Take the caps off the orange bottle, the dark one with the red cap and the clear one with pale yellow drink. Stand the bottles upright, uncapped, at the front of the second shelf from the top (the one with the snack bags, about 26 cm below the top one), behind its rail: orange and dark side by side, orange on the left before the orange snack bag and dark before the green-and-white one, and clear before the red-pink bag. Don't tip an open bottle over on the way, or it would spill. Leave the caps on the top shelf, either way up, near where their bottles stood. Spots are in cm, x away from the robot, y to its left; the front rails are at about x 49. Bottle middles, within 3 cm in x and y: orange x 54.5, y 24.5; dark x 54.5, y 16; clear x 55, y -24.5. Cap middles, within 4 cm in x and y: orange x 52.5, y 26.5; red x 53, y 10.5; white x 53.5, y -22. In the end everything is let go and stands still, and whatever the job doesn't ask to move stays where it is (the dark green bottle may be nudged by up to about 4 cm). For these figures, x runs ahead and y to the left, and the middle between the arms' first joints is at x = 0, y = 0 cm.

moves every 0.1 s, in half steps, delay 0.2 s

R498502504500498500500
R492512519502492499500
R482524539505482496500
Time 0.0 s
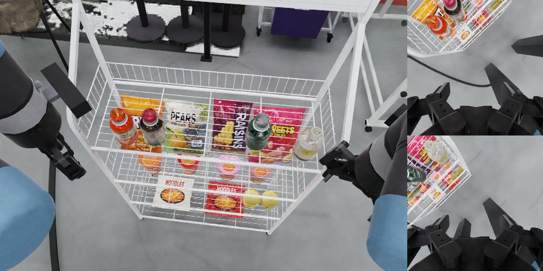C562 R559629289502600501565499424085 L435629309501600502565501424085

R468542564509470496500
R448560587511458494500
R424578605515448494500
R397594619517438492500
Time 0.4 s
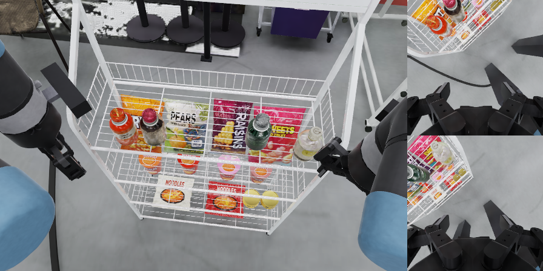C562 R557631295504600504571500430085 L435629309501600502565501424085

R367608623521430491500
R338618618524422492500
R313624607524418492500
R291628588525416493500
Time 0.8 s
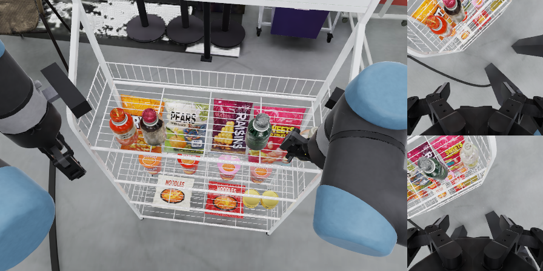C562 R545642310505599513587502450085 L435629309501600502565501424085

R331600558519434496500
R323600538519436496500
R316598519519436496500
R304602503522432496500
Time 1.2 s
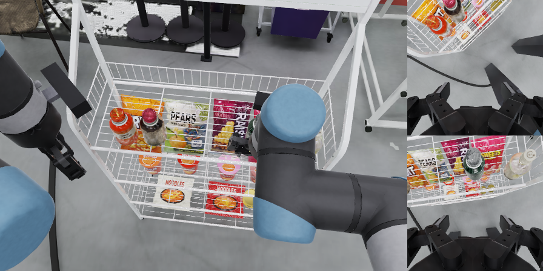C562 R523655320502597524598503480085 L435629309501600502565501424085

R299600487522432496500
R308594472520436497500
R329582464519442498500
R360568461514452499500
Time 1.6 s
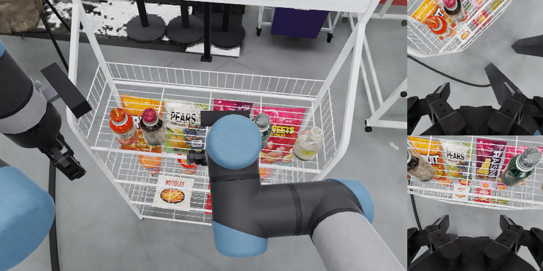C562 R500666321496594533600502508085 L435629309501600502565501424085

R398552464510466500500
R434536472504478499500
R463524481502488499500
R480514487500494500500
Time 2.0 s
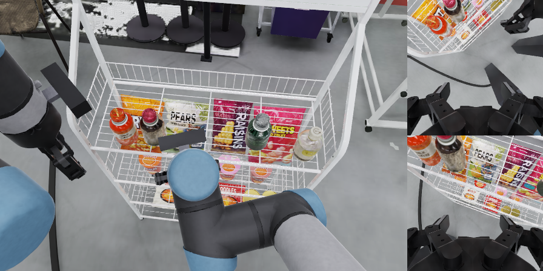C562 R484673318490592538597500526085 L435629309501600502565501424085

R491510492
R497508492
R498508494
R500506493
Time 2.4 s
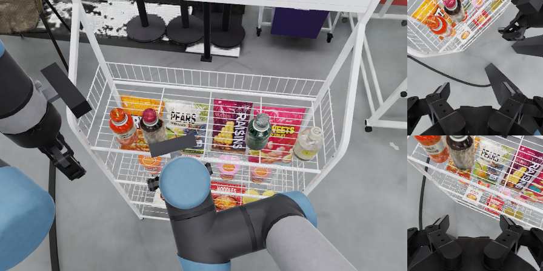C562 R482674317489592538596500528085 L435629309501600502565501424085

R501506494
R501506494
R501506494
R501506494
R501506494
R501506494
R499504496
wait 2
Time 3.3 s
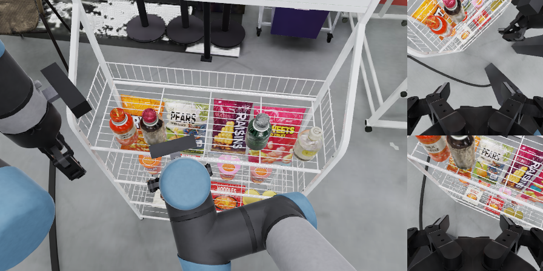C562 R482675316489592538596500528085 L435629309501600502565501424085

L501502504500502500500
L505506516500508500500
L511512537500518500500
L517520562498530501500
L521530587498540501500
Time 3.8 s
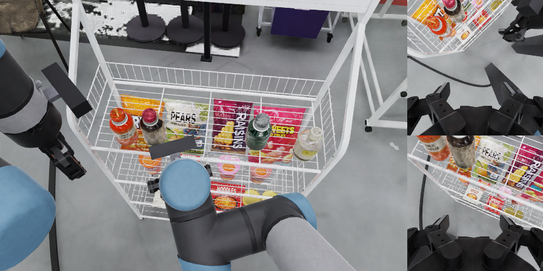C562 R482675316489592537596500529085 L436629310501600502564501423085

L525542609498552501500
L525554629498560501500
L523568643498566501500
L520582653498570501500
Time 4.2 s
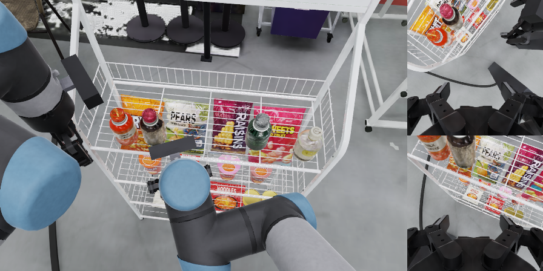C562 R482675316489592537596500529085 L438633320500600501549501413085

L514594655498572501500
L510602653500572500500
L504606645500570500500
L499604631500564500500
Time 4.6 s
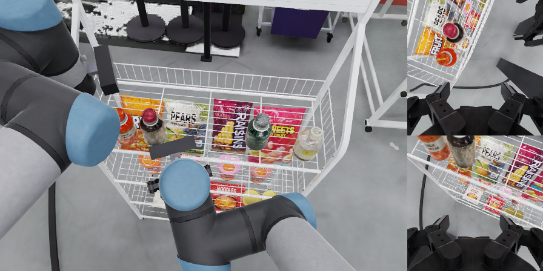C562 R482675316489592537596500529085 L441643338500600501522501402085

L494598615500556500500
L493584593498546501500
L494564568498534501500
L494542545499522498500
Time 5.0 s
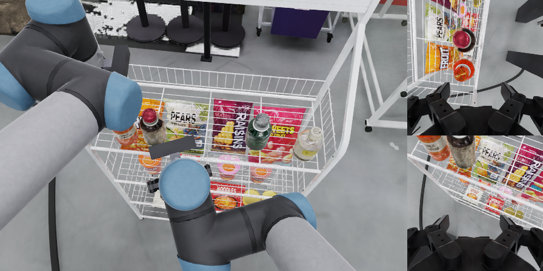C562 R482675316489592537596500529085 L441655353500600501496501400085

L496526528500514500500
L496514515500508500500
L499506508
L499504506
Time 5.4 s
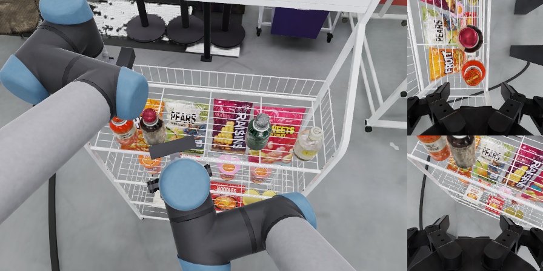C562 R482675316489592537596500529085 L440660358500600500487500401085

hold
hold
hold
L500512503
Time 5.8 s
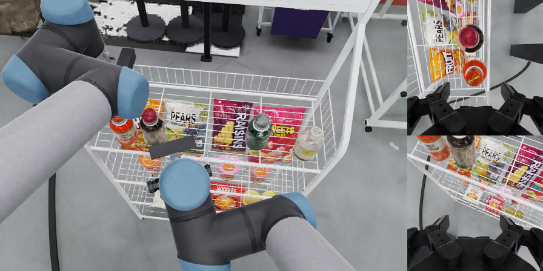C562 R482675316489592537596500529085 L440660359500600500486500401085

L500524503
L500534503
L500544500
L500548500
L500548500
L499540498
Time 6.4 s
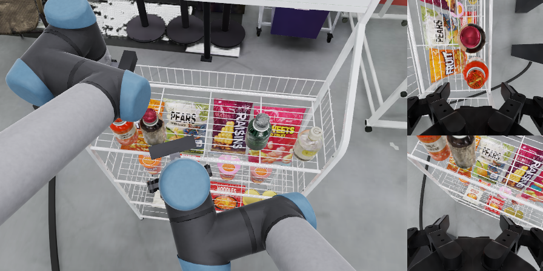C562 R482675316489592537596500529085 L441664359500600500486500401085

L499538498
L499536498
L498532497
L499524496499498498460
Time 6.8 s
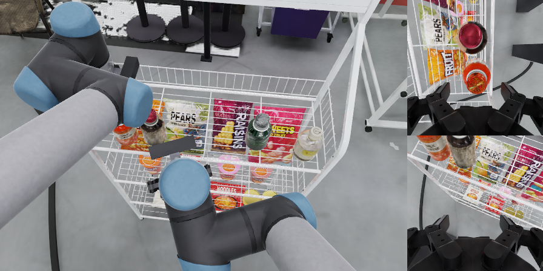C562 R482675316489592537596500529085 L441668360500600501486501401085

L499516496499498498460
L499510496497500500460
L499506496
L498504497498500501460
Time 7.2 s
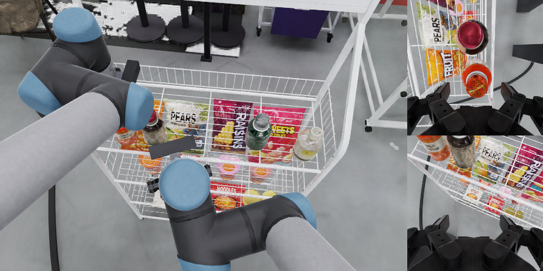C562 R482675316489592537596500529085 L441671360500600500486501401077

L498504497498500501460
L499502498500500500460
L499502498500500500460
L499496498500500500460
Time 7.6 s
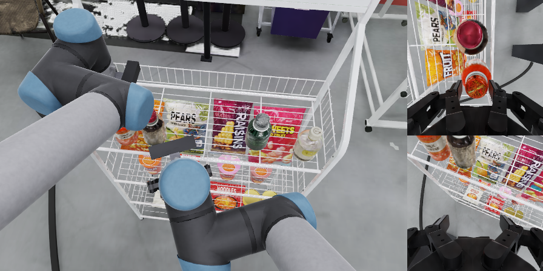C562 R482675316489592537596500529085 L441671360500600500486500401041

L499490496500500500464
L499478496500500500464
L499466496500500500464
L499456498
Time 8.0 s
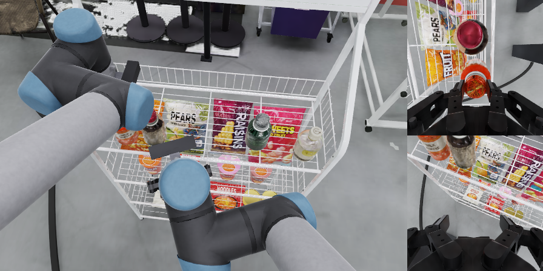C562 R482675316489592537596500529085 L441671359500600500486500401036

L500450500
L500452500
L500462500
L500472500
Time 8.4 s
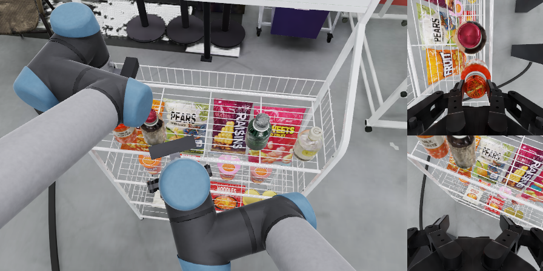C562 R482675316489592537596500529085 L440667359500600500486500401036

L500480500
L500486500
L500490500
L500494500
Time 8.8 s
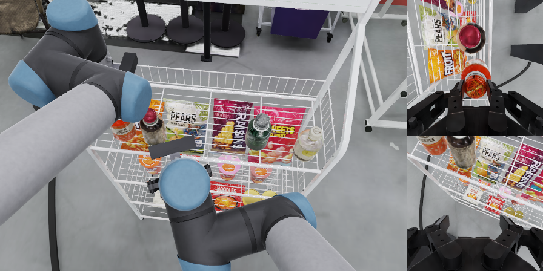C562 R482675316489592537596500529085 L440664359500600500486500401036

hold
hold
hold
hold
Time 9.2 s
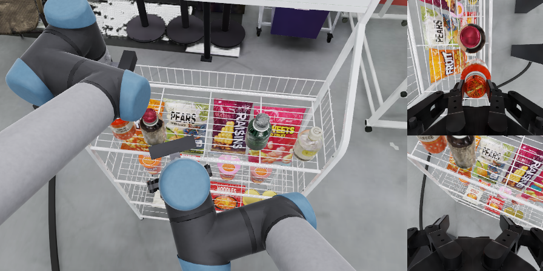C562 R482675316489592537596500529085 L440663359500600500486500401036

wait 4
L499504498
R489504506508492504500 L502504489
R480508510516484511500 L503504478
R468512514523478517500 L506502468
R462514516527474522500 L508500461
R458516517528472524500 L511500459
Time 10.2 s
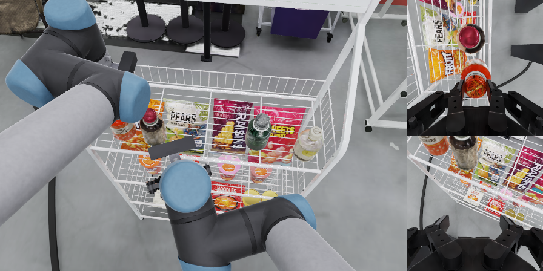C562 R480676317485590541595501532085 L441663358500600500486500401036

R458516517529470525500 L510498457
R455516517531470524500 L510498457
R455516517531470524500 L510498457
R455516517531470524500 L512498456
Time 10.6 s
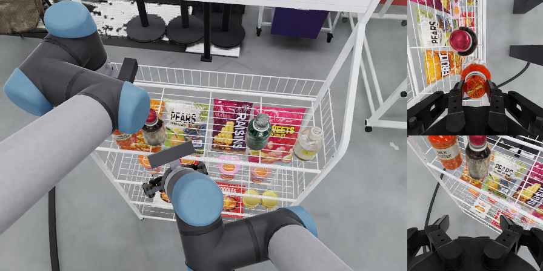C562 R475677319471582548590506544085 L442663353500600500486500401036

R455516517531470524500 L512498456
R455516517531470524500 L512498456
R456516515531470524500 L512498456
R456516515531470524500 L510498457
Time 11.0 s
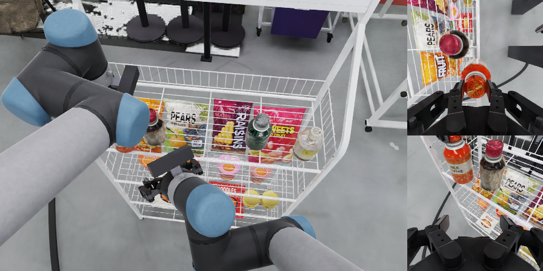C562 R469679321456572554583509556085 L443663348500600500486500401036

R456516515529470525500 L509498456
R456516515529470525500 L509500456
R456516515529470525500 L506500455
R455516517532470526500 L503504455
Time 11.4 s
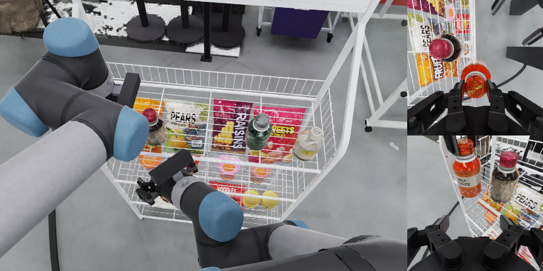C562 R464681323442560556574509567085 L444663343500600500486500401036

R455516517532470526500 L500506457
R455516517532470526500 L497508457
R455516517531470524500 L497508457
R456516515531470524500 L504508459
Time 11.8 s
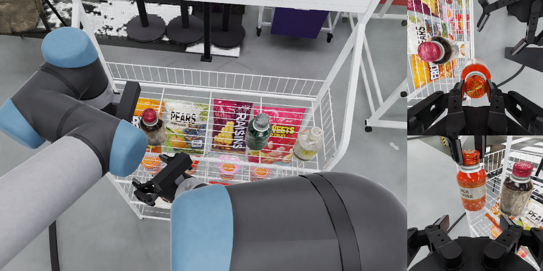C562 R458683325430545555564507576085 L444664338500600500486500401036

R456516515531470524500 L510508460
R464514512526474521500 L519508466
R473512511520480517500 L527508469
R482508506513486510500 L532506473
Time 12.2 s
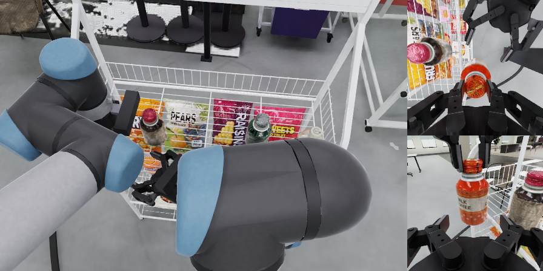C562 R453684327419531550554503584085 L445665333500600500486500401036

R491506504508492507500 L535506476
R495504504505496504500 L534504479
R497504502 L533504480
L530502483
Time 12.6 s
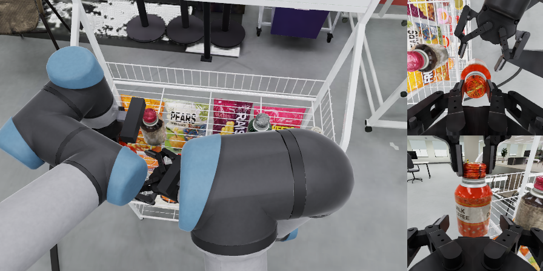C562 R451685328415525547549500587085 L448666330500600500486500401036

L522502486
L517500490
L514500492
L511500492
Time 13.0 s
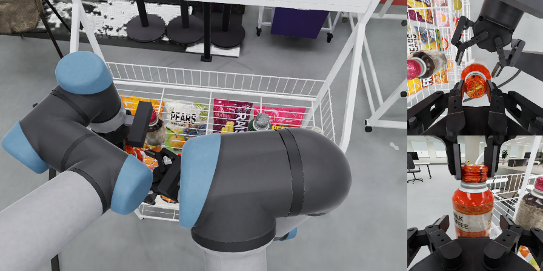C562 R451685328415524547549500587085 L452666328500600500486500401036

L511500492
L511500492
L511500492
R502498499499500498460 L508498494
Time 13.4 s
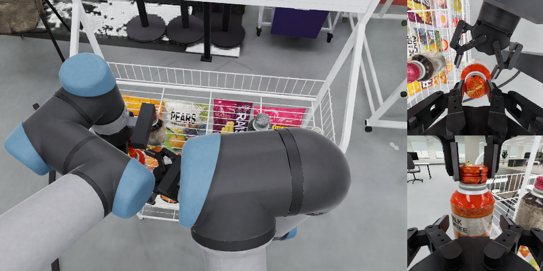C562 R451685328415524547549500587085 L453666328500600500486500401036

R502498499499500498460 L506498495
R502498499500500500460 L505498496
hold
R502498499500500500460 L502500499500454500490
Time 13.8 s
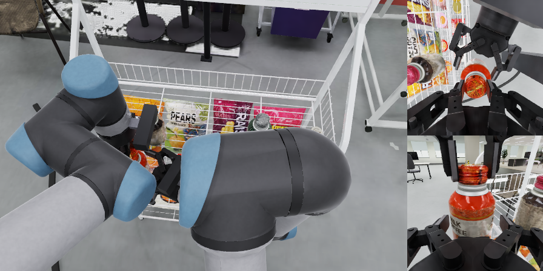C562 R451686328415524547549500587077 L454666327500600500486500401036

R501498502500500500460 L500500497498408501490
R501498502500500500460 L500502497498364501490
R501498502500500500460 L500500497497334500490
L500500497499320498490
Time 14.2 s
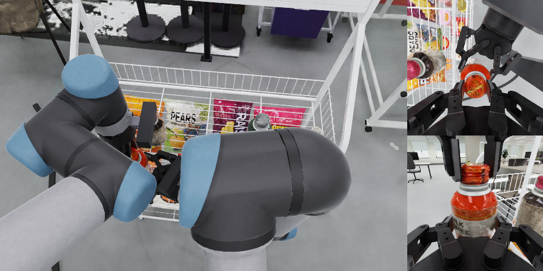C562 R451686328415524547548500588062 L454666327500600501508501400036

L502500499499312498490
R502500503 L502500499500306500490
R502504503 L502500499500300500490
R502506503 L502502496499294498490
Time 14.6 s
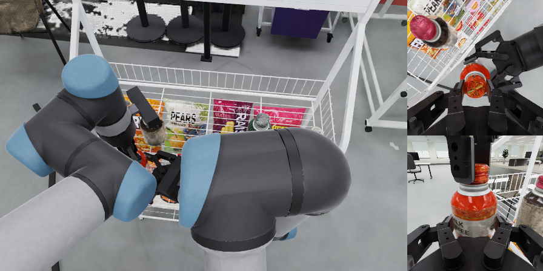C562 R451686328415524547548500588062 L454666327500600501570500428036

R502510503 L502502496499290498490
R502510503 L502502496499284498490
R502512503 L502502496499282498490
R501508502 L502502496499318498490
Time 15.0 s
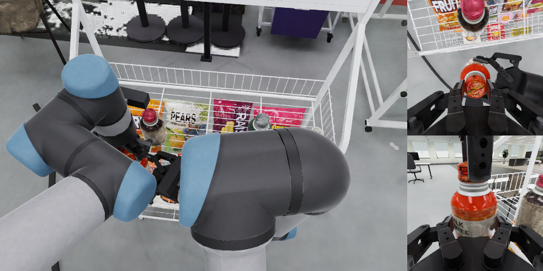C562 R451686328415524547548501588062 L454666327500600501600500490036

R501508502 L502502496497358500490
R501508502 L502502496497398500490
R501506502 L502500496497436500490
R501508502 L502500496498466501490
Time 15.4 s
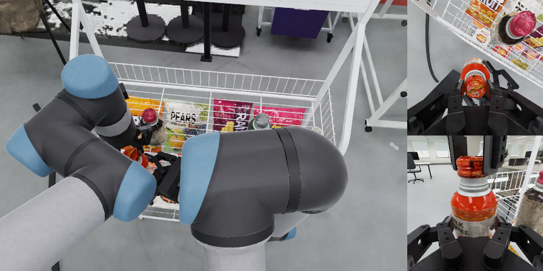C562 R451688328415524547548501588062 L454666327500600501585500552036

R501508502 L502502496498484501490
R501508502 L502502496498492501490
R501508502 L502502499
R501508502 L500502497
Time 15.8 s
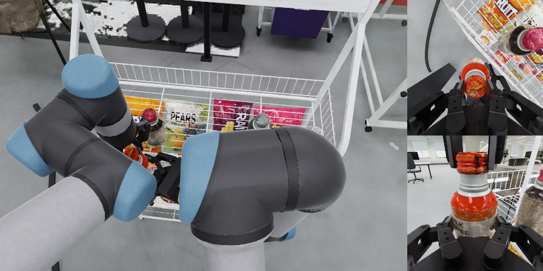C562 R451689328415524547548500588062 L454666327499600501577500564036

R501508502 L500502497
R501508502 L502502499
R501508502 L502500499
R501506502 L502500499
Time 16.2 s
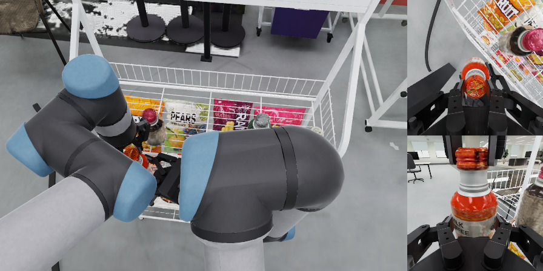C562 R451690328415524547548500588062 L454666327499600500577500564036

R501504502 L502500499
hold
hold
hold
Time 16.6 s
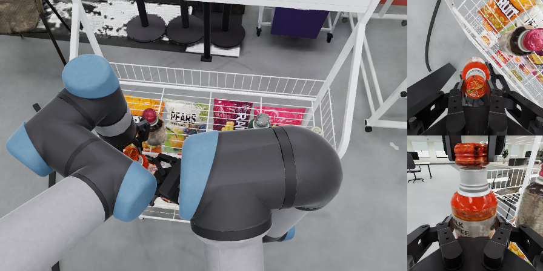C562 R451690328415524547548500588062 L454666327499600500577500564036

hold
R503512500500502500490
R504524499500504500490
R507534500500506500490 L495508506500510500490
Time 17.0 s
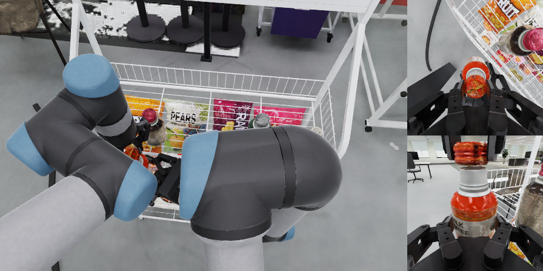C562 R451691328415524547548500588062 L454666327499600500576501564036

R507542500500506500490 L490516513502522499490
R507546500499506498490 L483524520502530499490
R509548498499506498490 L479528526502538499490
R508548497499506498490 L475532527500540500490
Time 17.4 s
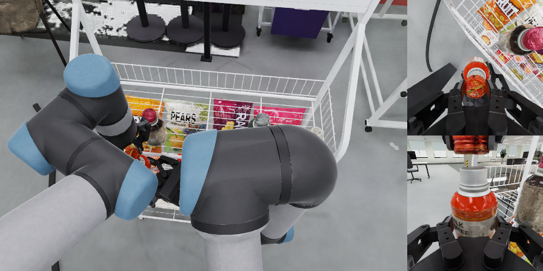C562 R452695328416524549550500586062 L454667328499600500580501561036

R508548497499508498490 L473534528500542500490
R508548497500508500490 L472534529500542500490
R506548498500508500490 L472534529500542500490
R506548498500506500490 L473532531500542500490
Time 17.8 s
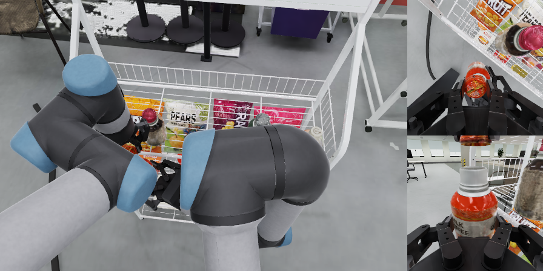C562 R453701328418525551553500585062 L451670331500600500589500546036

R504550499500506500490 L473532531500542500490
R504550499499506498490 L474530532500542500490
R503550500499506498490 L475530534500542500490
R501548502497506500490 L475530534500542500490
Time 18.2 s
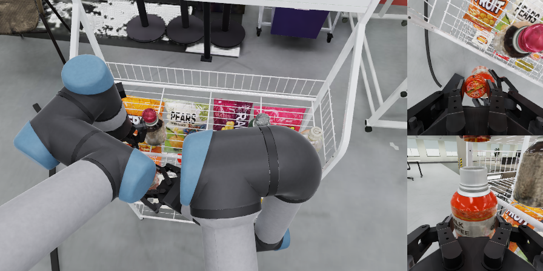C562 R454706328419525554556500583062 L448674335499600500595501530036

R501548504497506500490 L477530535502542499490
R498548507498506501490 L477528535502544499490
R496548511500508500490 L478528537502544499490
R495546514500508500490 L478528537500544500490
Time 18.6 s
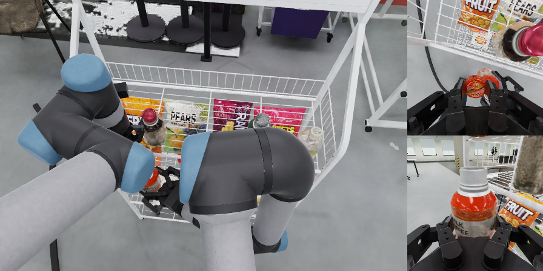C562 R454712329421526556558500582062 L445678338500600500599500513036

R492544516500508500490 L478528537500544500490
R492544519500508500490 L479526539500546500490
R490542520500508500490 L479526539500546500490
R488540524500510500490 L479526541502546499490
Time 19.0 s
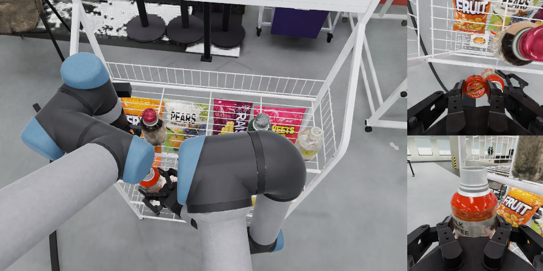C562 R454718331423525559561500579062 L443681343500600500600500495036

R487540525500510500490 L479526541502544499490
R486538528500510500490 L480526540502544499490
R485536529498508501490 L480524540500544500490
R485536529498508501490 L480524540500544500490
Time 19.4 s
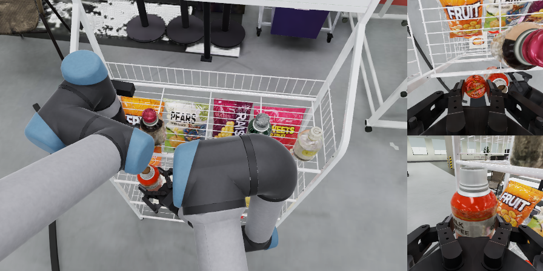C562 R453723334426525562564500577062 L441685347500600500597500476036

R483534530498508501490 L481524542500544500490
R483534530500508500490 L481524542500544500490
R483534530500508500490 L481526542502544499490
R483534530500508500490 L480526540502546499490
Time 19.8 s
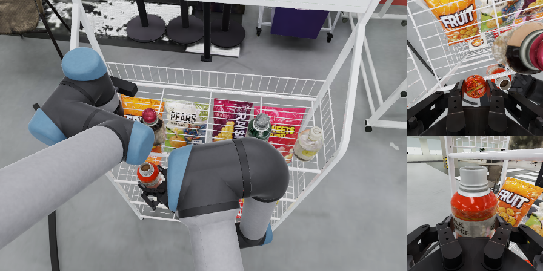C562 R452727338428525565567500574062 L439688352500600499591500459036

R483536530499508498490 L481530537502542499490
R483536530497508500490 L483532533502540499490
R483536530497508500490 L485538526500530500490
R483536530498508501490 L489542521501520502490
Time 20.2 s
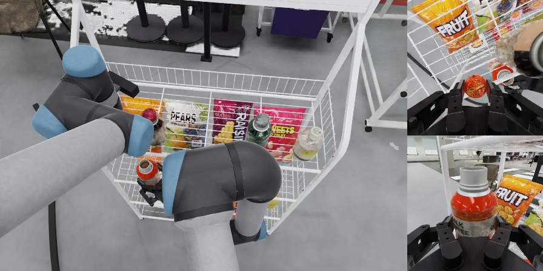C562 R450731342431525567570500572062 L437691356500600500582500443036

R483536530500508500490 L492538513501512502490
R483536530500508500490 L494534509
R483534530500508500490 L495528506
R483534530500510500490 L494520502
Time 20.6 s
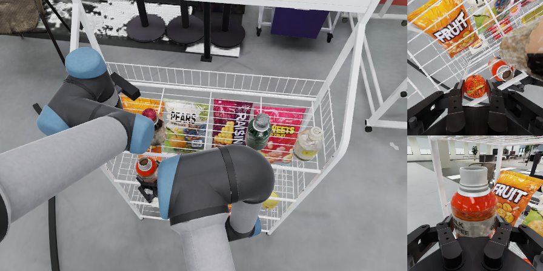C562 R448735346433525570572500569062 L436695359500600500577500436036

R483534530498510501490 L494514499
R481536532498510501490 L494510499
R483536530498508501490 L496506498
R483536530500508500490 L496504498500500500517
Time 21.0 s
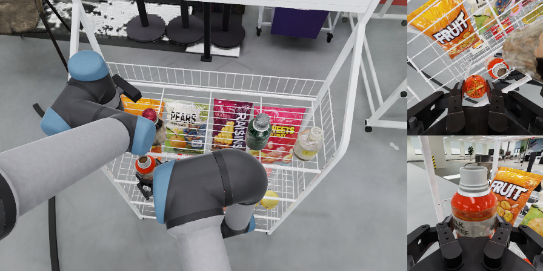C562 R447739350436525573575500566062 L436697359500600500577500436036

R483536530500508500490 L495504496500500500517
R483534530499508498490 L495502496500500500517
R481534532499508498490 L495492496500500500517
R481534532497508500490 L495480496500500500517
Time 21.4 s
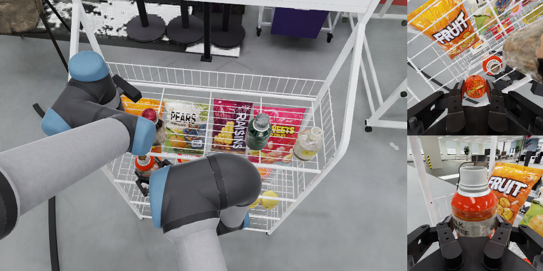C562 R445743354439525575577500563062 L436698359500600500577500436036

R483536530498508501490 L496468498
R485538529498508501490 L496458498
R486540528500508500490 L497452500
R490542523 L498448501502504499500
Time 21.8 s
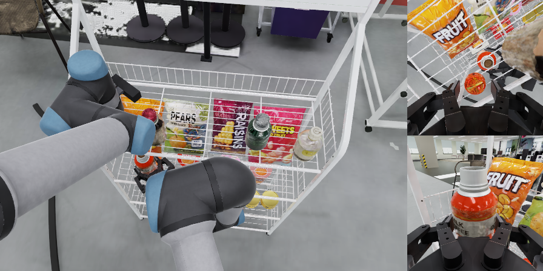C562 R444747358442526577580500560062 L436696359500600500577500436053

R492544519 L498446501502510499500
R492538513 L501446502502520499500
R493532508 L503444500502530499500
R495526504 L506444501502536499500
